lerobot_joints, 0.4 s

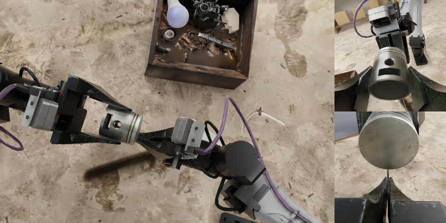R joints 62 72 36 36 -28 1, 112 -10 248, -1 100 0, 100 1 -1, 1. L joints -61 68 34 50 30 6, 112 27 315, -4 -97 24, -97 -3 -24, 57. Camera 11 3 866, 27 -9 -96, 30 -94 17
{"right_j1.pos": 62.5, "right_j2.pos": 72.4, "right_j3.pos": 36.3, "right_j4.pos": 36.3, "right_j5.pos": -28.2, "right_j6.pos": 0.7, "right_grip.pos": 2, "left_j1.pos": -61.3, "left_j2.pos": 68.0, "left_j3.pos": 34.0, "left_j4.pos": 50.1, "left_j5.pos": 29.9, "left_j6.pos": 6.1, "left_grip.pos": 65}

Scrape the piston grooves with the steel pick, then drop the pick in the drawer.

{"right_j1.pos": 60.9, "right_j2.pos": 72.2, "right_j3.pos": 36.4, "right_j4.pos": 35.6, "right_j5.pos": -27.4, "right_j6.pos": -21.2, "right_grip.pos": 0, "left_j1.pos": -62.4, "left_j2.pos": 68.1, "left_j3.pos": 34.3, "left_j4.pos": 52.5, "left_j5.pos": 25.3, "left_j6.pos": -16.7, "left_grip.pos": 18}
